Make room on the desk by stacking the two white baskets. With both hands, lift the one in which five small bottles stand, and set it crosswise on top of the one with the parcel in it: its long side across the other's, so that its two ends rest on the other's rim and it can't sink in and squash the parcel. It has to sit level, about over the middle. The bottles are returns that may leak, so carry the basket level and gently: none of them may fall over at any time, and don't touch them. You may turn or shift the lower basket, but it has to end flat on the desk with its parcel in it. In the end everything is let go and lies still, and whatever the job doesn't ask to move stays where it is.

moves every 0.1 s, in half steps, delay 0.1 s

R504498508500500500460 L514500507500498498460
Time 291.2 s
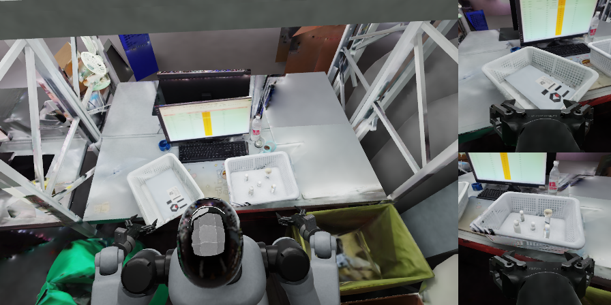C555 R569790366472561574594502535103e575745222 L399786355515559579598502480102e410736207

R505498516500502502460 L525500515498498498460
R509496526498502502466 L547496526498498496468e473506513
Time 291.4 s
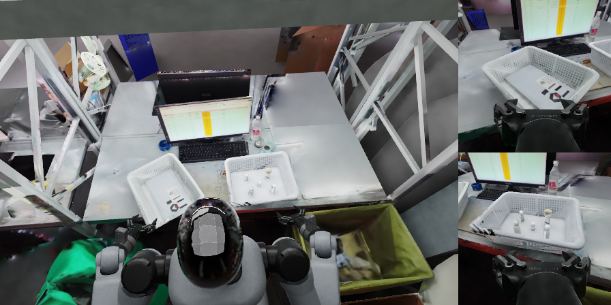C555 R569790367471561574594502534076e576746224 L401786356514560579598501482073e409737208

R512496535498504502485e551502530 L558492535498496494487e465510518
R514494541e559498533 L569494533498498494500
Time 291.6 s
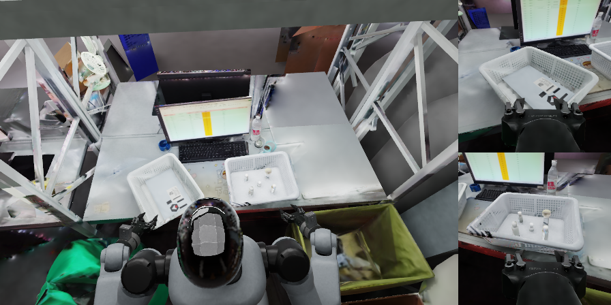C555 R570789371472561574594504533062e580747226 L406786359513560579599499484062e407738210

R514500535496502500500 L566494535498498494500
R514498537496504502500 L566494535498496494500
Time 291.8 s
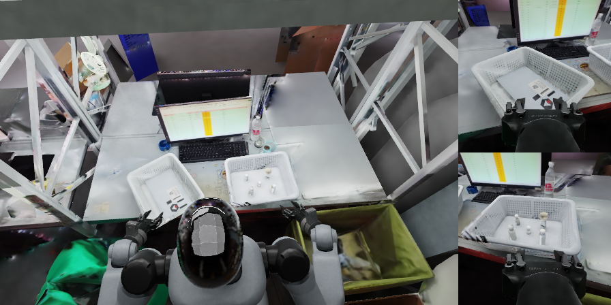C555 R572789374473563573595504532062e585748230 L412786362514561578599497485061e404741213

R514494539e550498536 L566492537500496494500e410494546
R514496537500502502500e569474533 L569496533498498494500e401492557
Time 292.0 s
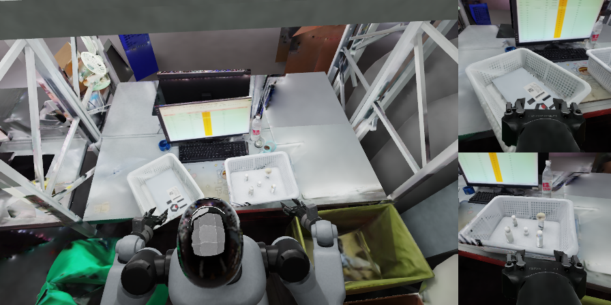C555 R573788378473562573595505531062e590748234 L418785366513561578599495488061e397742217

R514500535498502502500 L565498533496498494500
R514504535496504502500 L567498533498498494500
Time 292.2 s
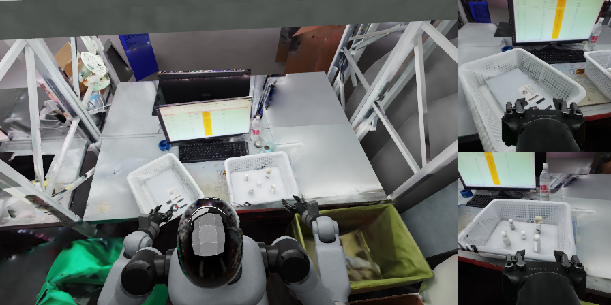C555 R574788381473562573595506530062e595746237 L424786370513562578599493490061e389743224

R514500537e564470541 L567498533498496494500
R514502535496502500500e560468541 L567500533498496494500e454536590
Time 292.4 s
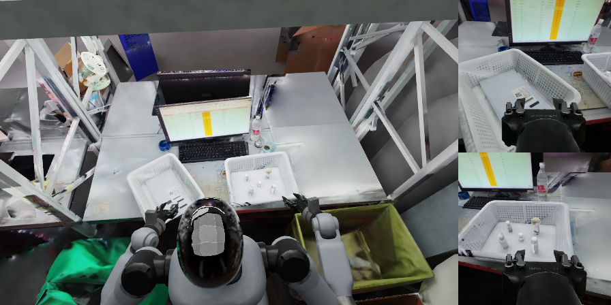C555 R575787386473562573596508528062e601744241 L430786373512562577599490492061e385747232

R516504533496502502500 L564498535498498494500e466540595
R516504537498504502500 L563502533496498494500
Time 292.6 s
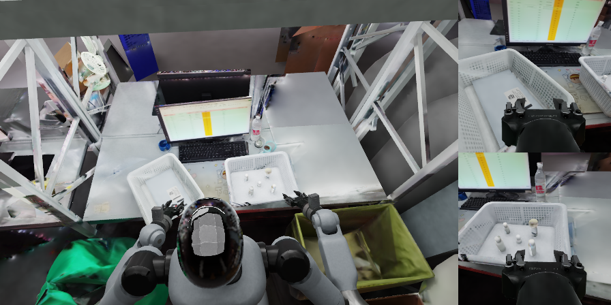C555 R577788389473563573596509528062e606742245 L436785376513562577599488493061e382752240

R516502539e540480542 L560504535496496494500
R514502537498502502500e546472544 L562504535498496494500e516556587
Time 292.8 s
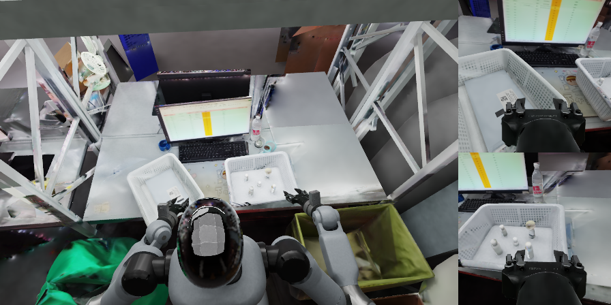C555 R578788393474563573596510526062e609741249 L442785380512563577599486495061e382757249

R516506535496502500500 L562506535498496494500e522550583
R516506535496504500500 L560508535496494494500
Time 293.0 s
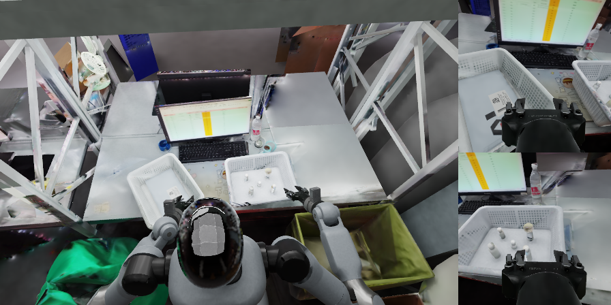C555 R580788396474564572596510525062e613739253 L448786383512563577599484497061e385763257

R514504537498504502500e536474544 L562508535496494494500
R514504539498504502500e544460546 L562510535496496494500e539540574
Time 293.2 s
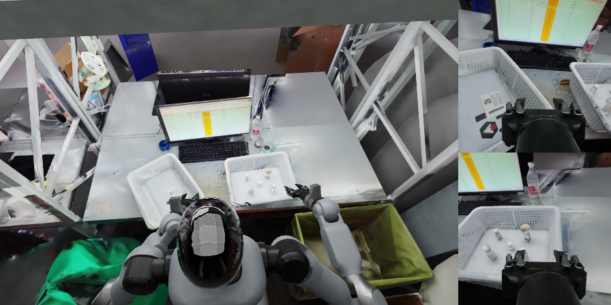C555 R580788400474564573596512523062e616737257 L454786387512564576598482500061e390768264

R518510535496502500500 L561512533496496494500e531528574
R516508535496504502500 L558510535498496494500
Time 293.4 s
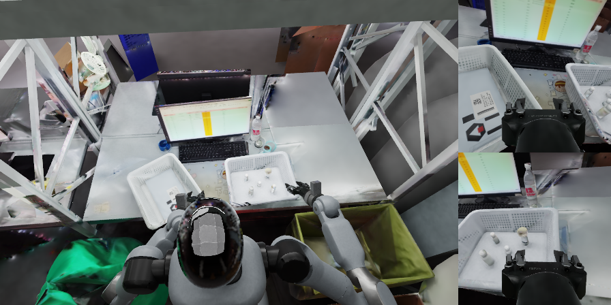C555 R582789403475565572597512523062e619735261 L460787390512564576598480502061e394772271

R516506539e532466546 L563512533496496494500
R514508539498504502500e538450550 L556514535496494496500e539520568
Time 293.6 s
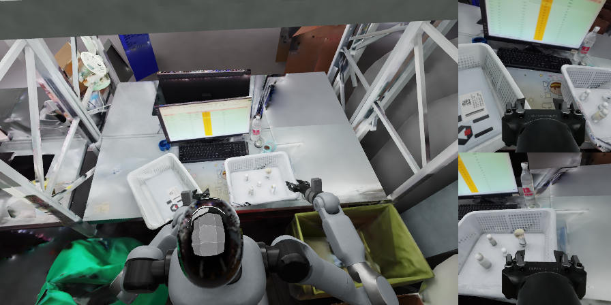C555 R583789407475565572597514521062e622732266 L466788394512565575597478503061e399775278

R518512535 L558514535496494496500e527510573
R518512533496504500500 L556514535496496496500
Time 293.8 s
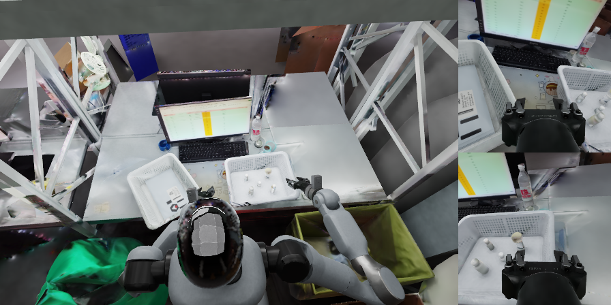C555 R584790411476566571597514520062e625729270 L471789397511565575597476506061e403777284

R518508537e526454549 L561516533496496494500
R516508537498504502500e529440555 L559516533496494494500e533504560
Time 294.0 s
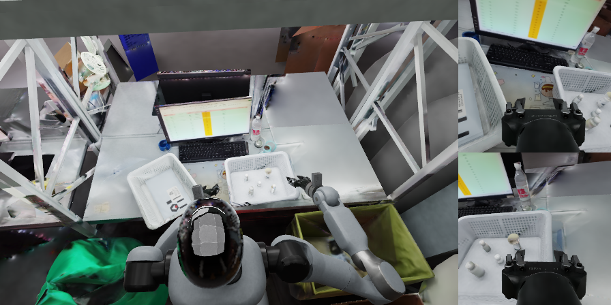C555 R585791414476566571597516518062e627725275 L478790401512566574596474507061e407778290

R520512533 L555516533496494496500e523496565
R513510521 L531510523
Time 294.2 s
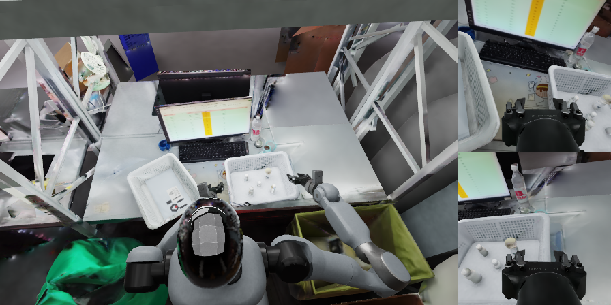C555 R587792418476566571597516517062e629721279 L483791404511566574595472510061e411778295

R509506518498502500500e512462533 L529512515498498498500
R507506520e512456537 L531512517e506492538
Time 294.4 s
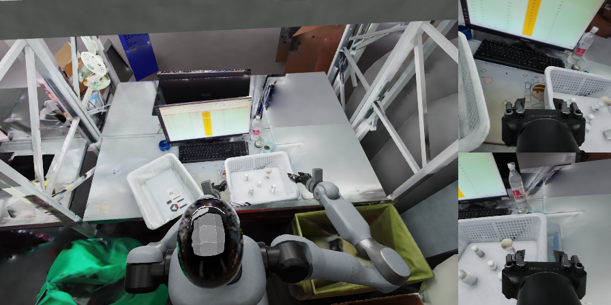C555 R587792419476566571597517517062e630718283 L486792405511567574595472511061e412778299

R513504519 L529508517498498498500e498488546
R509506514500502500500 L519506515
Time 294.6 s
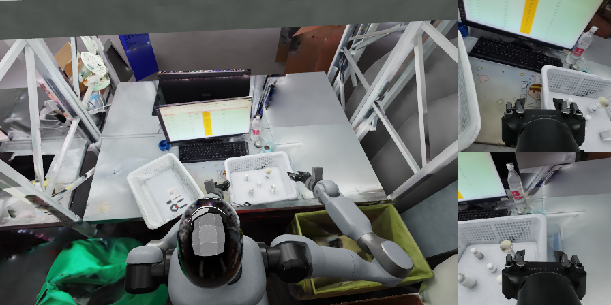C555 R589793421477567571597516516062e631715286 L489792407512567574595470512061e413777303

R505504512 L518508511498498498500
R506504510498502502500e503488516 L520506509
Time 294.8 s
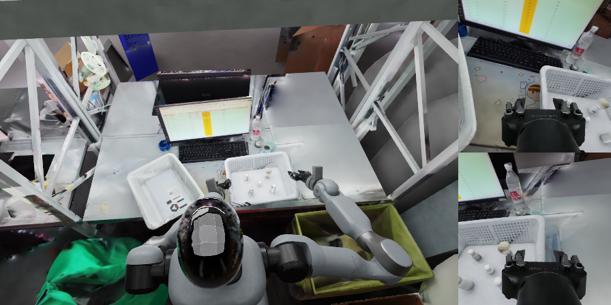C555 R589793423477567571597516516062e631715287 L491793408512567573595470512061e414777305

R504502508e503482516 L514506511e497490526
R506500506 L510502506e489488528
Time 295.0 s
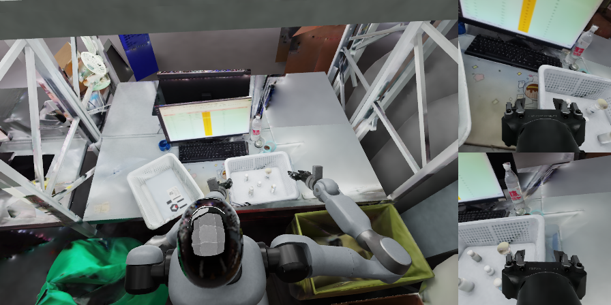C555 R589793423477567570597517515062e631715288 L493793409512567573594469513061e414776307

R504502506 L504504506
R504502506 L508506504500498500500
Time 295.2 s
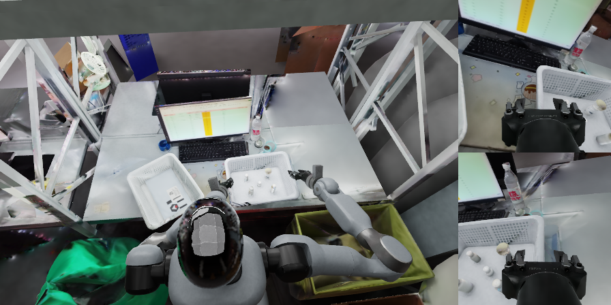C555 R589793424477567570597517515062e631715289 L493793410512567573594470513061e414776309

R504502506e502494508 L510506506
R504502506e502490510 L512504505
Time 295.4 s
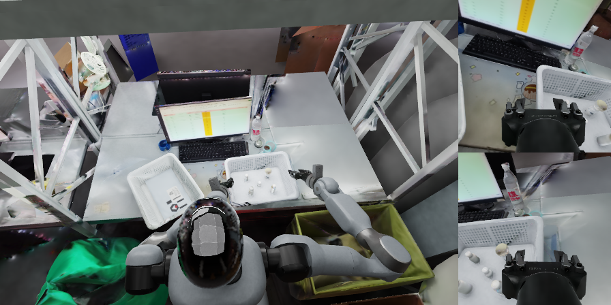C555 R590794424477567570597517515062e631715289 L494794410512567573594469513061e414776309

R504500506 L508502506498498498500e497492518
R502500504 L506502502e495492516
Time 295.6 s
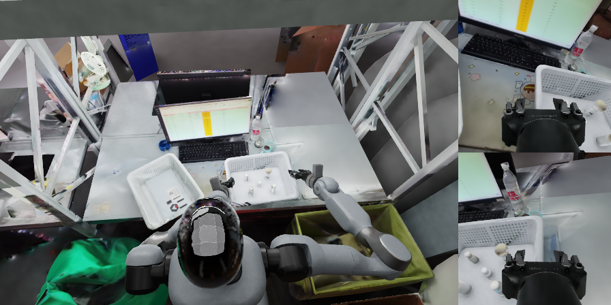C555 R590794425477567570597517515061e631714290 L495794410512567573594468514061e415775310

hold
L498504500
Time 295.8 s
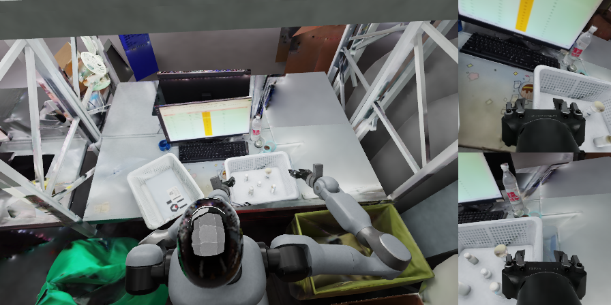C555 R590794425477567570597517515061e631714290 L495793411512567573594468514061e415775311

hold
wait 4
R496514504 L504514504
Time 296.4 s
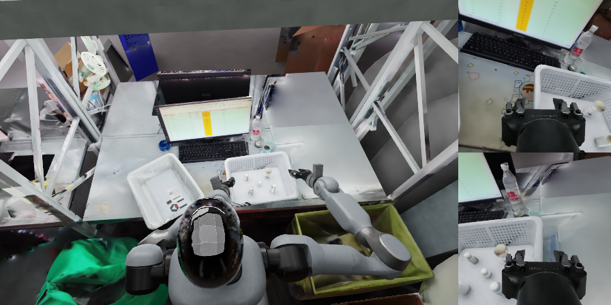C555 R590794425477567570597517515061e631715290 L495794411512567573594468514061e414775311

R492530508 L508530510
R490538508 L507538512
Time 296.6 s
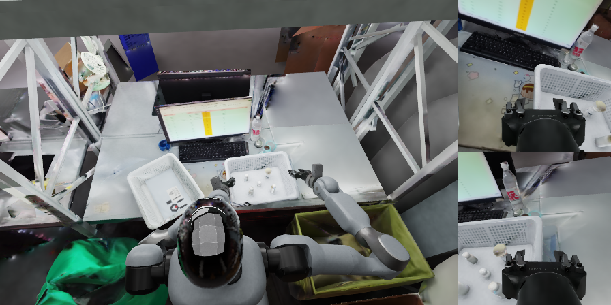C555 R589797426477567570597517515061e630718290 L496796412512567573594468514061e414775311

R492532510 L508536510
R494524508 L508528506
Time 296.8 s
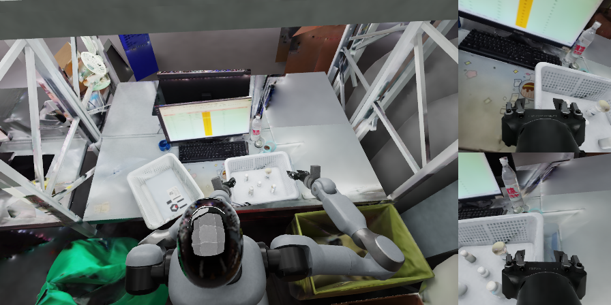C555 R589800427477567570597517515061e629722291 L496800413511567573594468514061e415775311

R494518506e498506510 L508522504
R496516506e499500512 L506518504
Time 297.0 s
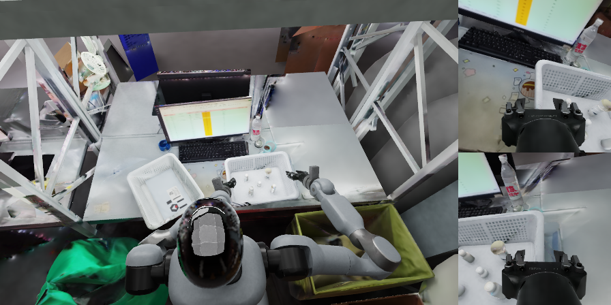C555 R588802427477567570597518515061e629724291 L497802414511567573594469514061e415775311

R500514504 L506516504e496496508
R500512504 L506514504e494494510
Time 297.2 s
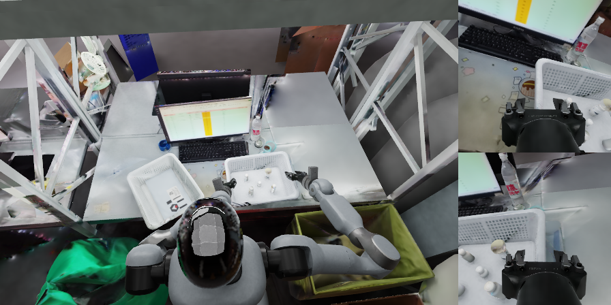C555 R588804427477567570597517515061e628724292 L497804414511568573594468515061e415775312

R498508502 L504506504
R498506504 L502506502
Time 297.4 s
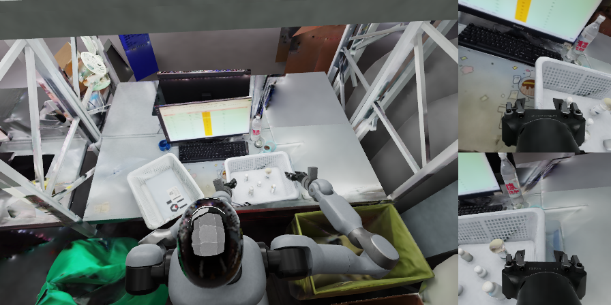C555 R587805427477567570597517515061e628725292 L498805414511568573594469515061e414774312

R500508504 L504508502
R498510504e500498508 L504510504
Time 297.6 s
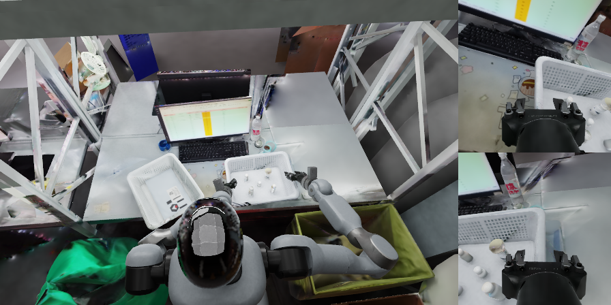C555 R587805428477567570597517515061e628726293 L498805414512568573594468515061e414774312

R500508502e502492508 L504508504
R504502502 L502502502e494494510
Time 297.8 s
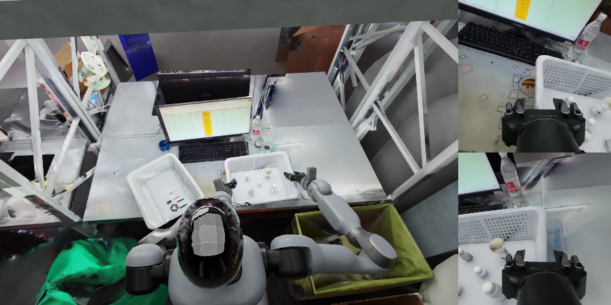C555 R586806428477567570597518515061e628726293 L498807415511568573594469515061e414774313

R504500502 Le494494510
hold
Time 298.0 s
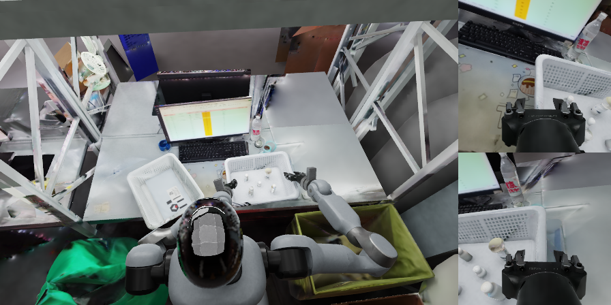C555 R586807428477567570597517515061e628726294 L498807415511568573594469515061e414774313

hold
hold
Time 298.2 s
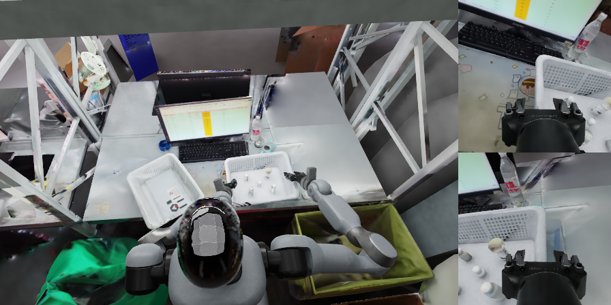C555 R587807428477567570597517515061e628726294 L498807415511568573594469514061e414774314

hold
R500498500500502500460 L502500500502502500460
R500500500500502500460 L502500500502502500460
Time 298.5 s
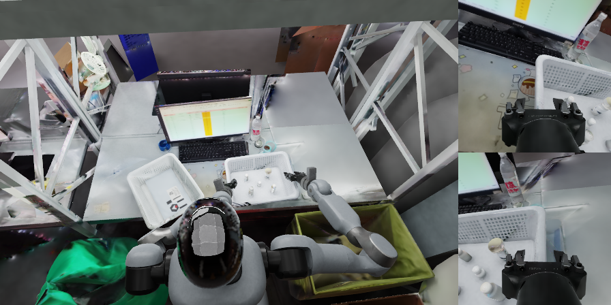C555 R587807428478567570597517514053e628726294 L498806415512567573594469514051e413774314

R498500500500500500460 L500500500500500500460
R500500500500500500467 L502498500500500500469
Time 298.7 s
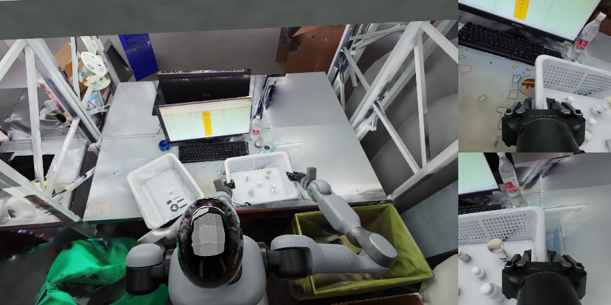C555 R587807428478567571598517514022e628726294 L497807415511567573594469514021e413774313

R496498500500500502478 L504498500500500500480
R496498500500500502480 L506498500500500500482
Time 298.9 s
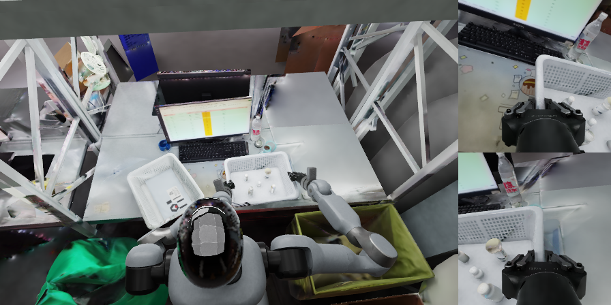C555 R587807428478567571598517514022e628726294 L497807415511567573594469514020e413774313

R496498500500500502480 L504498500500500500482
R496500500500500500480 L504498500500500500482
